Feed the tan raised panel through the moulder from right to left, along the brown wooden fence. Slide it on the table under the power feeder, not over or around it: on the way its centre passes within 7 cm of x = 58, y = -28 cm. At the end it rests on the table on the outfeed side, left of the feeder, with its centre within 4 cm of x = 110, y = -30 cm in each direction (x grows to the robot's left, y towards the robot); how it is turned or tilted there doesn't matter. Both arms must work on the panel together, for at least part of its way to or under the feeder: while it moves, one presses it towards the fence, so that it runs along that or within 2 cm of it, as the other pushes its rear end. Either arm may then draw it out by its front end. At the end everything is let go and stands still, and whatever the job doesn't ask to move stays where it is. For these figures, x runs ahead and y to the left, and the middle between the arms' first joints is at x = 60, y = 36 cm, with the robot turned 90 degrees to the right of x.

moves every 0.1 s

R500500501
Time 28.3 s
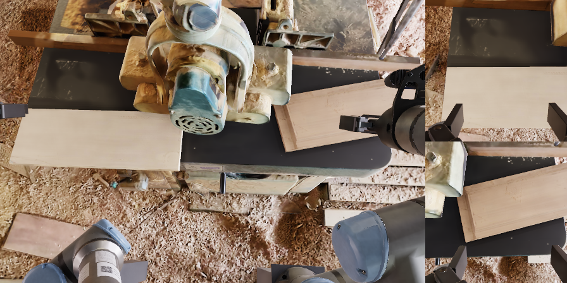C570 R574645315503588548600500492088 L379644327502587549600500495087

R502499503499499499500
R503498506499497498500
R506497510498495496500
R507496513497493495500
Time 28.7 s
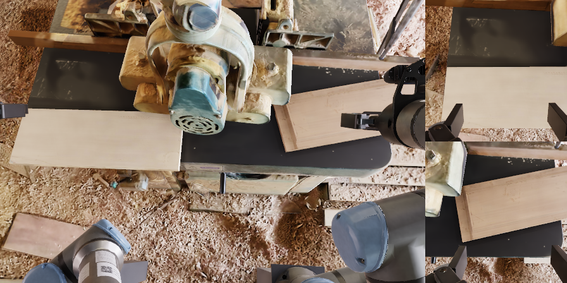C570 R575645317504589546600497497088 L379644327502587549600500495087

R510495517496492494500
R512496520495491494500
R515497523494489493500
R518498526494488493500
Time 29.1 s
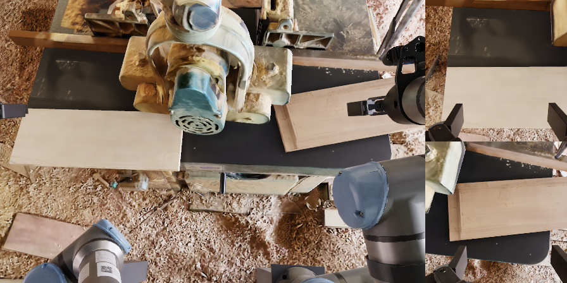C570 R579643323506591542599490507088 L379644327502587549600500495087

R521499529493486492500
R525501532493486493500
R528503534492484493500
R532507535492484493500
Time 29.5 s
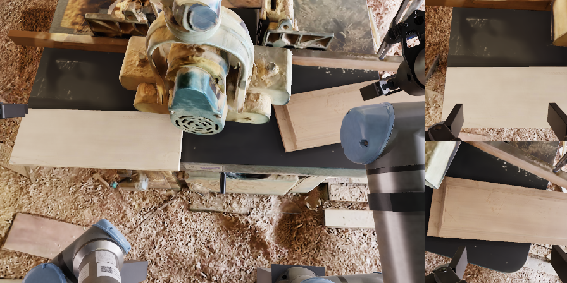C570 R589644336508594534594482529088 L379644327502587549600500495087

R536510535491482493500
R540513536491482494500
R545516536491481496500
R548520535491481496500
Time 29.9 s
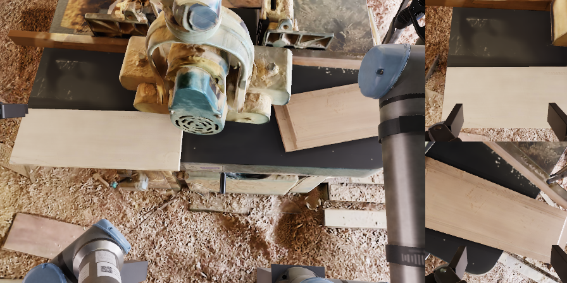C570 R601648348508596526585480549088 L379644327502587549600500495087

R552524533491481497500
R555527531491481497500
R558531528492480499500
R560534525493480500500
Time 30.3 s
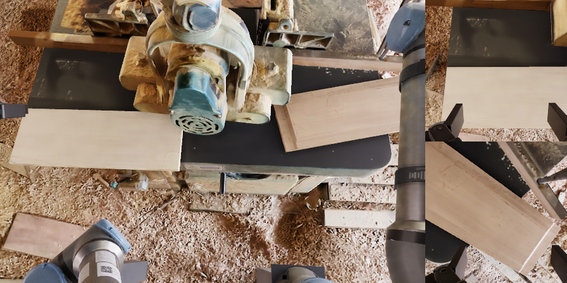C570 R623659360505598516567484572088 L379644327502587549600500495087

R561538521493480501500
R562540517493481501500
R562542513494481501500
R561543509495482502500
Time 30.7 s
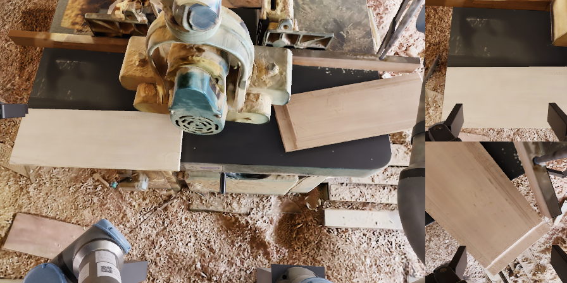C570 R646673366501600509548491587088 L379644327502587549600500495087

R560543506496483503500
R557543502496484504500
R554543499497485504500
R550542496497486503500
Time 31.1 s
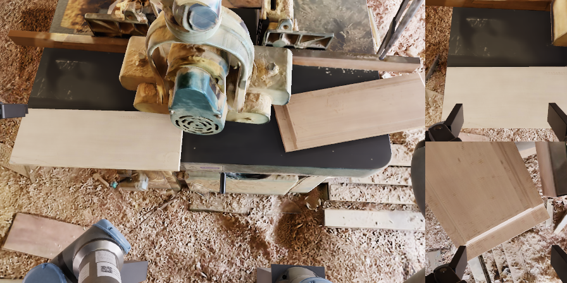C570 R664687367496600505531497595088 L379644327502587549600500495087

R546539494498487503500
R541536493499488503500
R535532492499490503500
R530528493499492503500
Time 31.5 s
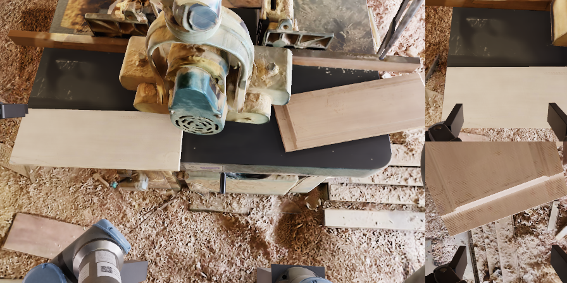C570 R680701364491600502516500599088 L379644327502587549600500495087

R524522494499493502500
R517517495500495502500
R510510497500497501500
R505505499
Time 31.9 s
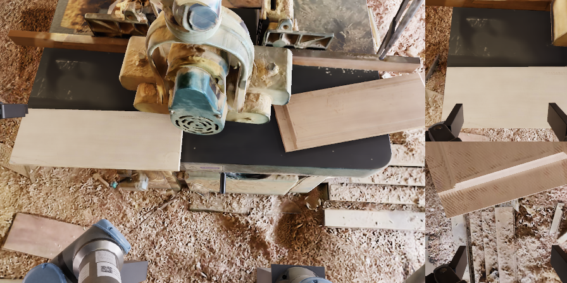C570 R686707363489599501510500600088 L379644327502587549600500495087

R502502500
hold
hold
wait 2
L505501501
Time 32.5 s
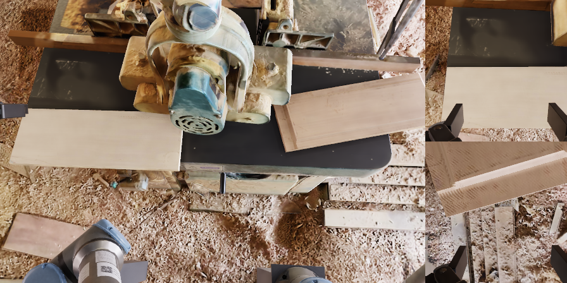C570 R686707363489599501510500600088 L379644327502587549600500495087

L518502502500503500500
L537505503500507500500
L555507503501511501500
L570510500501513501500
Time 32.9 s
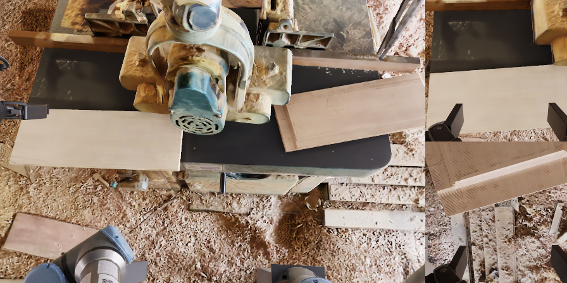C570 R686707363489599501510500600088 L393646328506587549599500486087

L580510494502515500500
L586511486502516499500
L586510479503516499500
L583510473503515499500
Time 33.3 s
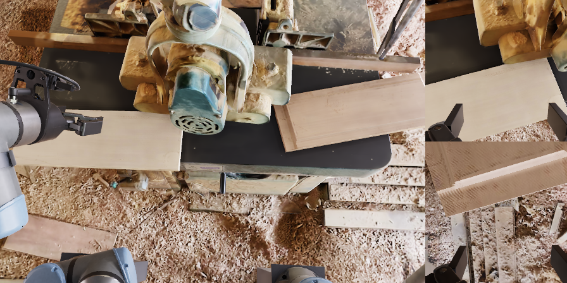C570 R686707363489599501510500600088 L423650323517586549594500467087

L574509470502514499500
L563507469502512499500
L547505474502509499500
L529504482501506499500
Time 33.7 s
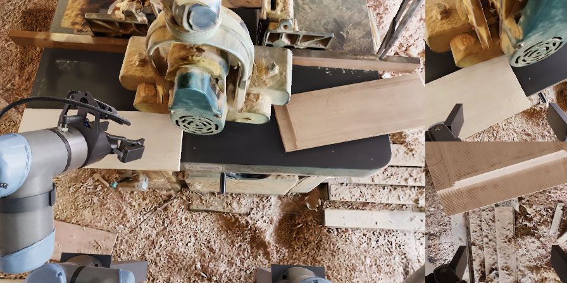C570 R686707363489599501510501600088 L445652313525584548589500454087

L512502492
L503501498
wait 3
L503501500
L510505502500499501500
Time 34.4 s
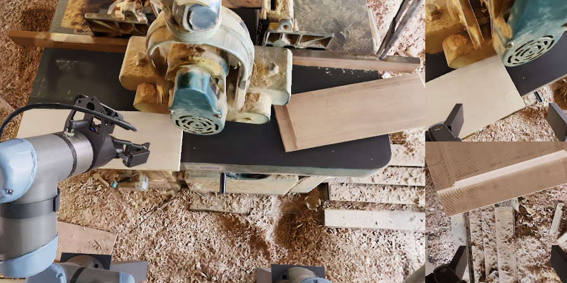C570 R686707363489599501510501600088 L447653311526584548588500452087

L520511503500497502500
L531517503501495502500
L542520501503494502500
L552522497505494501500
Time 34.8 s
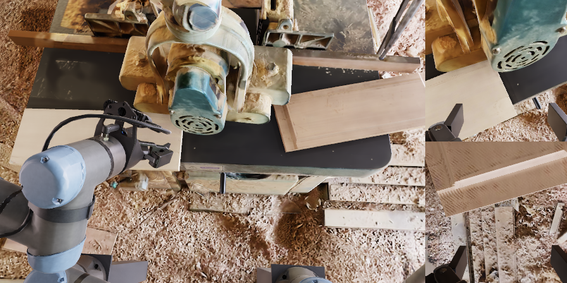C570 R686707363489599501510501600088 L457658312522584550590503457087

L560523490506494500500
L564522482508494498500
L565520474509494496500
L560517468509495494500
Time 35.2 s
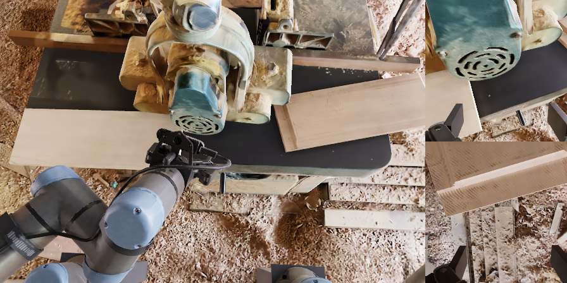C570 R686707363489599501510501600088 L482666306519577561594504465087

L551514467508496493500
L539511471506497494500
L524507480504498496500
L510503490
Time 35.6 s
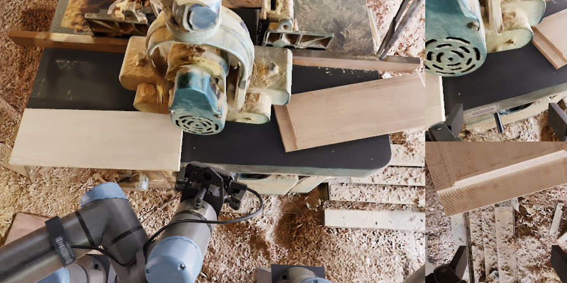C570 R686707363489599501510501600088 L495670297522571567595501468087

L502501498
hold
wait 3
L504500502500499500500
L516501508500497500500
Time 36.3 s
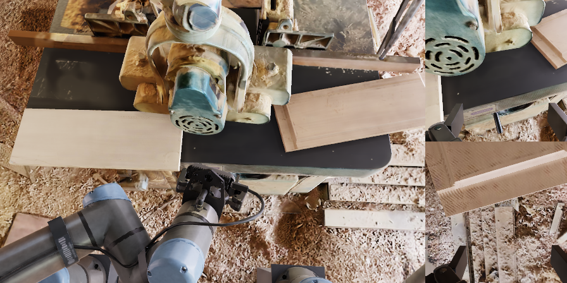C570 R686707363489599501510501600088 L496670296521571567595500469087

L533503515500494500500
L551508521500491500500
L565515524500490500500
L577524524501488500500
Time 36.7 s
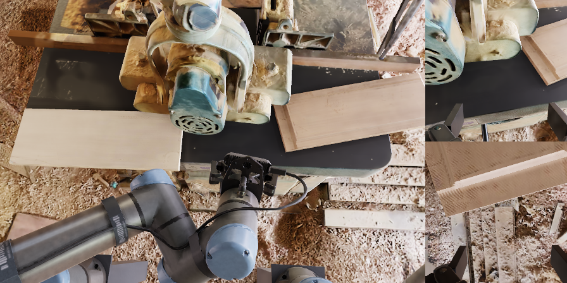C570 R686707363489599501510501600088 L515674304514571569598501480087

L583535522502488500500
L585544517503488500500
L581552511504489500500
L574554505505490499500
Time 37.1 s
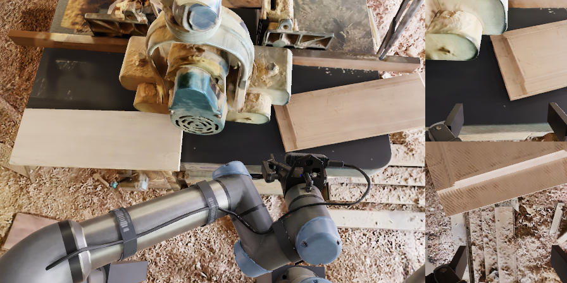C570 R686707363489599501510501600088 L545690310503568573600501494087

L562552500505492499500
L547543498504494499500
L529528497503497500500
L513512498
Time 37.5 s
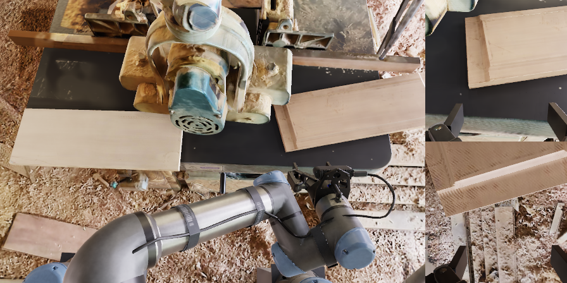C570 R686707363489599501510501600088 L560705310499565576600501501087

L503502499
hold
hold
hold
L503503504500500499467
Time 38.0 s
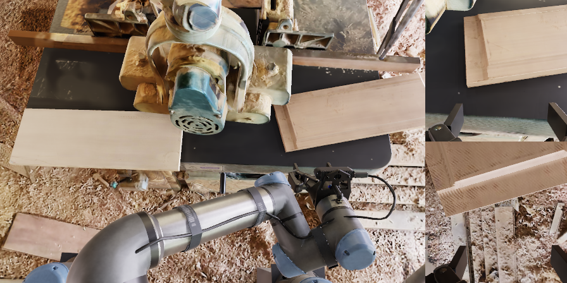C570 R686707363489599501510501600088 L560705310499564577600501501087

L505506509500500499467
L506510513500500500468
L504508511500500500483
L504509510500500500460
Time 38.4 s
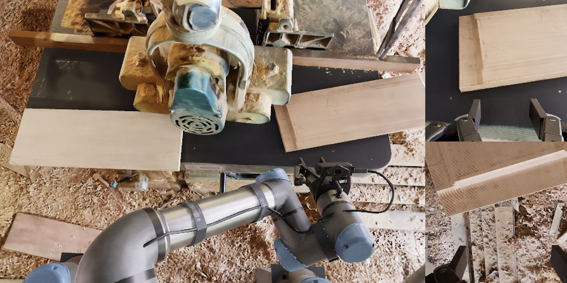C570 R686707363489599501510501600088 L562708313499564577600500501054

L505509510500500500460
L506511512500500500460
L506510513500500500473
L505509512500500500488
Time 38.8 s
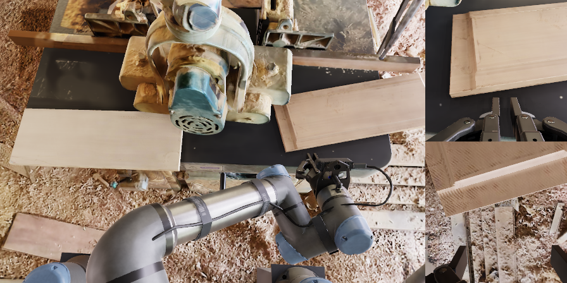C570 R686707363489599501510501600088 L564711318499564577600500501012

L504507513500500500486
L503505514500500500488
L502504515500500500489
L502503515
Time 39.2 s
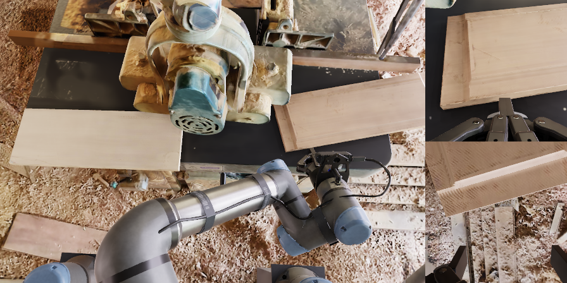C570 R686707363489599501510501600088 L565713322499564577600500501000

L501502516
L500501515
L499501515
L499501515
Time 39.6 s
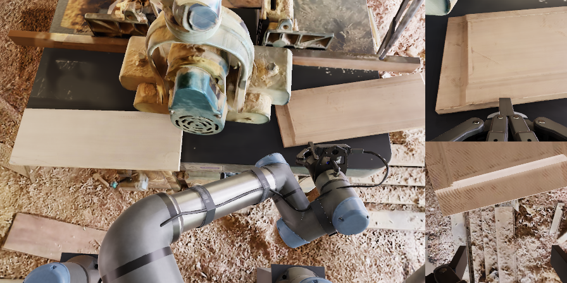C570 R686707363489599501510501600088 L565713327499564577600500501000

L499501517
L499501516
L499501516
L499501516
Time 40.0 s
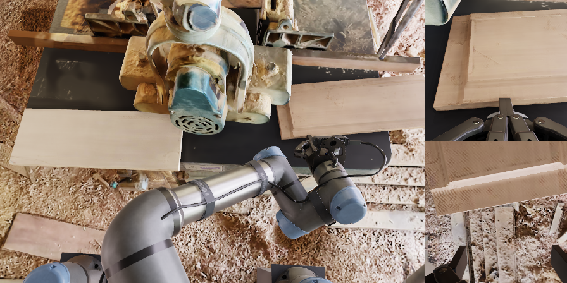C570 R686707363489599501510501600088 L564713333499564577600500501000

L499501517
L499501515
L499501511
L499501509
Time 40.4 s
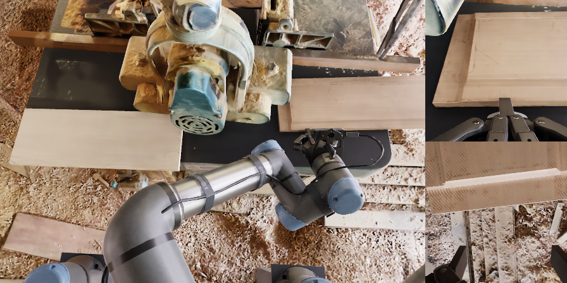C570 R686707363489599501510501600088 L564713338499564577600500501000

L499501510
L500501511
L500501510
L500501509
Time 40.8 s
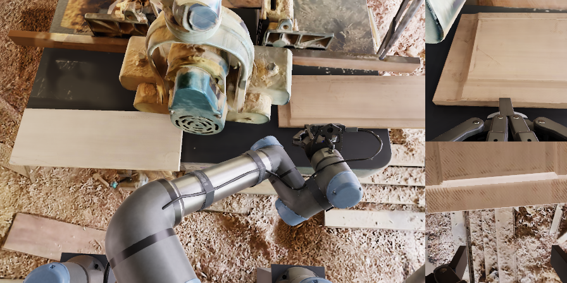C570 R686707363489599501510501600088 L564713341499564577600500501000

L499501508
L499502507
L499501506
L500502506
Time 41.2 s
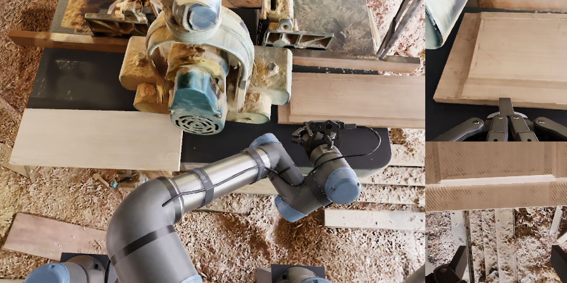C570 R686707363489599501510501600088 L563713344499564577600500501000

L500501506
L500501505
L500501505
L500501504
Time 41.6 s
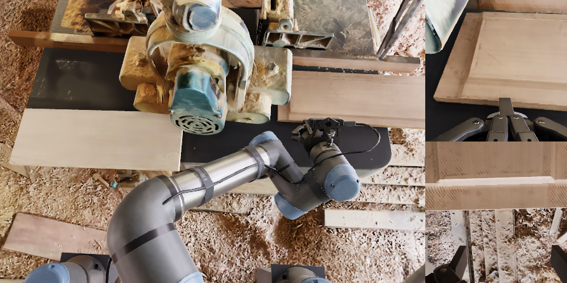C570 R686707363489599501510501600088 L563713345499564577600500501000

L500501504
L499501503
L500501504
L500501504
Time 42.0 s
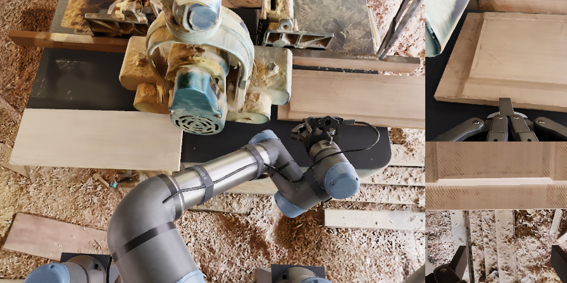C570 R686707363489599501510501600088 L563713346499564577600500501000

L500501504
L499502503
L500502503
L500502503
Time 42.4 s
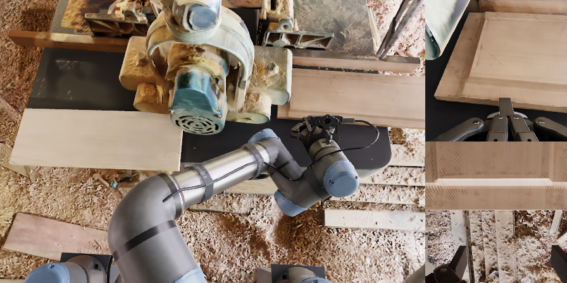C570 R686707363489599501510501600088 L563713347499564577600500501000

L500501503
L499501503
L500501503
L500501502
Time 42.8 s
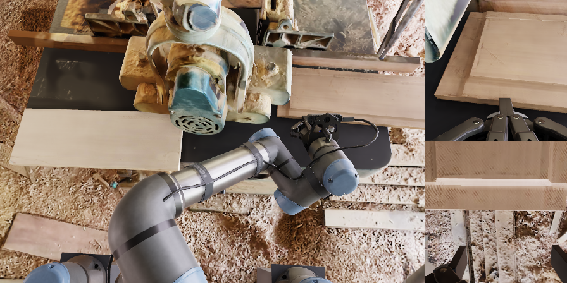C570 R686707363489599501510501600088 L563713348499564577600500501000

L500501502
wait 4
R501505498500500500491
R501511496500500500491
R502515494500500500492
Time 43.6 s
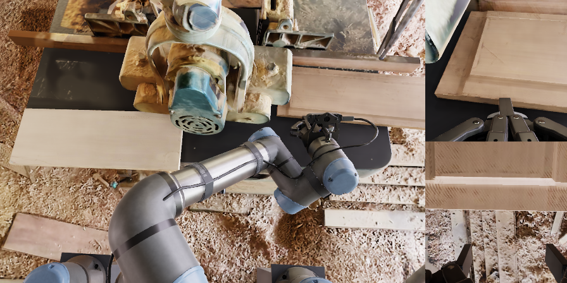C570 R687710362489599500510501600079 L563713349499564577600500501000

R501512495
R499509495501500500492
R496510495501500499491
R494511494501500499492 L500500501
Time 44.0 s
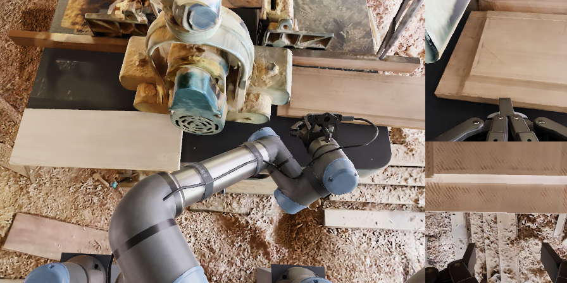C570 R686715359489599501510501600071 L563713349499564577600500501000

R495508496
R491503499 L500500502
R487499501
R486497501 L500500502
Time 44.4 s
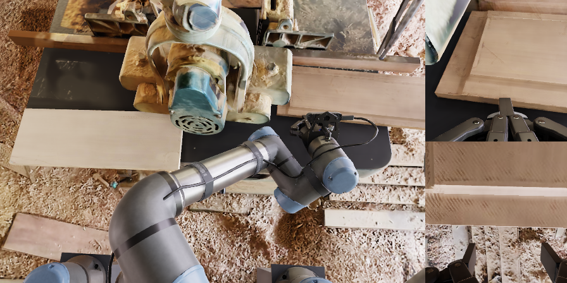C570 R683717359489599501510501600071 L563713349499564577600500501000

R486497501
R485497502 L501500501
R483497503
R483496504 L500500501
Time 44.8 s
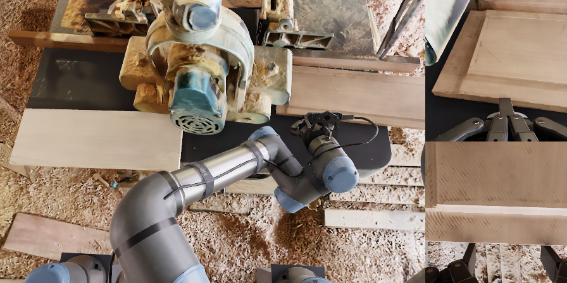C570 R678717359489599501510501600071 L563713350499564577600500501000

R489497503
R488497503
R488497504
R483497505 L500500500
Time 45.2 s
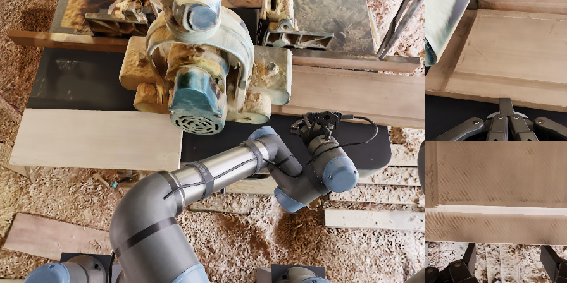C570 R673717360489599501510501600071 L563713350499564577600500501000

R489497504
R488498504 L500500500
R487498505 L500500501
R483498506
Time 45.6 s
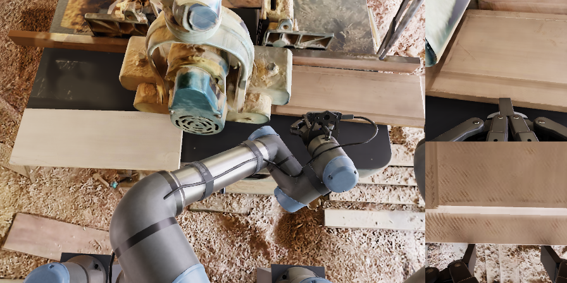C570 R669717361489599501510500600071 L563713350499564577600500501000

R483497506
R488497504
R488497504
R488497504
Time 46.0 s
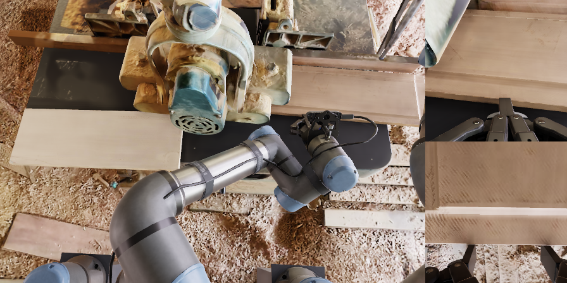C570 R664717362489599501510500600071 L563713350499564577600500501000

R483497506 L500500501
R483497506
R484498506
R485498505 L501500501
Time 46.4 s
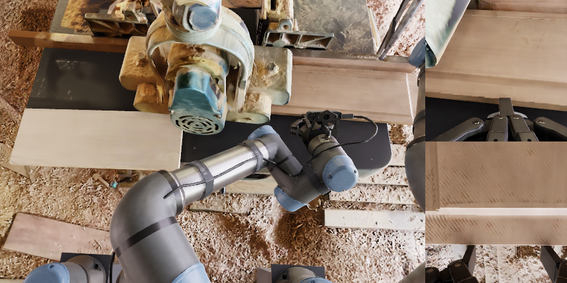C570 R659717364489599501510501600071 L563713350499564577600500501000

R484497505
R483497504
R482497504
R484498504 L500500501
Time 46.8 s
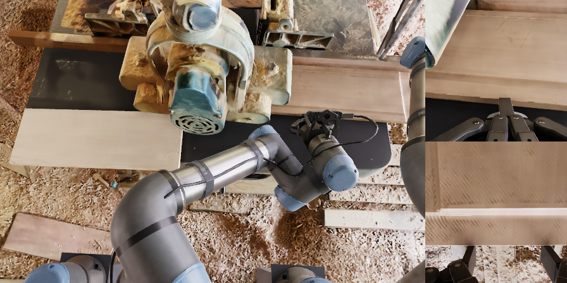C570 R653717365490599501510501600071 L563713351499564577600500501000

R484497504
R484497503
R483497503
R483498503 L500500501
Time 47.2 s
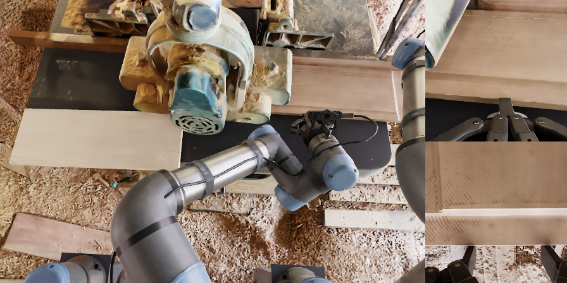C570 R647717366490599501510501600071 L563713351499564577600500501000

R485498503
R484497503
R484497503
R482497503
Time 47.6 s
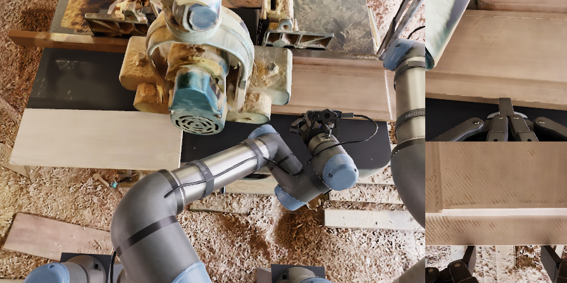C570 R642717367490599500510501600071 L563713351499564577600500501000

R483498503 L500500501
R484498503
R485498503
R484497503
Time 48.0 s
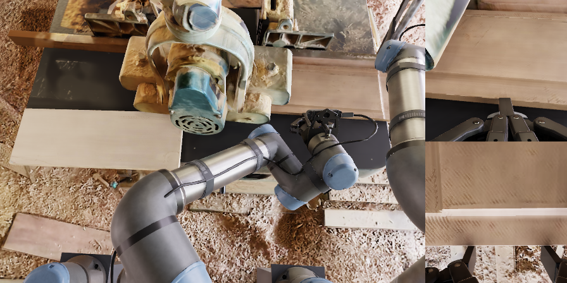C570 R637717368490599501510501600071 L563713351499564577600500501000

R483497503 L500500501
R482497503
R484498502
R485498502 L498498495
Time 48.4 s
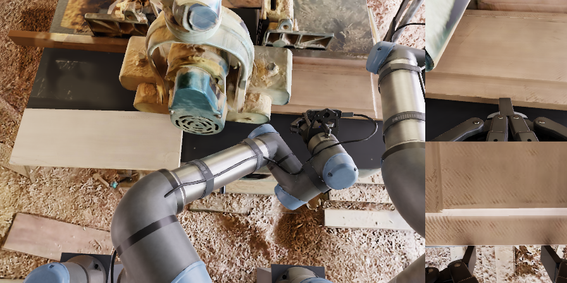C570 R631717368490599501510501600071 L563713352499564577600500501000

R486498502 L497496489
R484497503 L496494484
R484497503 L496492484
R484498503 L495493484
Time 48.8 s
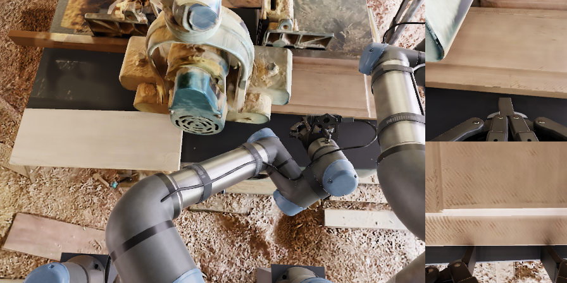C570 R626717369490599500510501600071 L562712348499564577600500501000

R489498502 L496494488
R488498502 L496494488
R486497502 L495493487
R482498502500499501500 L493493484
